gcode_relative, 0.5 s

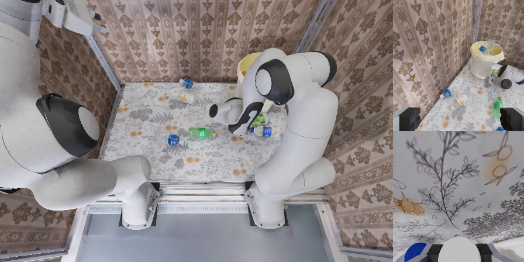R 401 -254 29, 16 -69 -71, 97 23 0, 29. L 478 355 600, 34 -66 -66, -89 -46 1, 77. Camera -169 6 952, 49 2 -87, 0 -100 -3

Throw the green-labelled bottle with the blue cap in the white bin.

T1 G91 G1 X-0.2 Y0.1 Z0.3 A0.0 B0.1 C0.0 S24.4
T2 G91 G1 X0.0 Y0.0 Z0.0 A0.0 B0.0 C0.0 S77.7
